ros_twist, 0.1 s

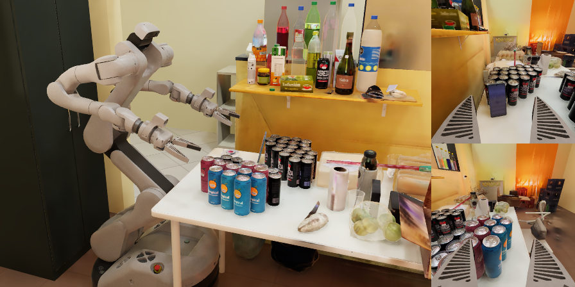R 346 -254 222, 94 2 -35, 2 -100 0, 119. L 348 268 218, 93 2 -36, 1 -100 -2, 119. Base. Camera 984 -1683 837, -33 88 -34, 94 35 0

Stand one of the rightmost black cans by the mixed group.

right_twist: {linear: {x: 0.000, y: 0.000, z: 0.000}, angular: {x: 0.00, y: 0.00, z: 0.00}}
right_gripper: {position: 0.119}
left_twist: {linear: {x: 0.000, y: 0.000, z: 0.000}, angular: {x: 0.00, y: 0.00, z: 0.00}}
left_gripper: {position: 0.119}
cmd_vel: {linear: {x: 0.047, y: 0.004}, angular: {z: 0.00}}
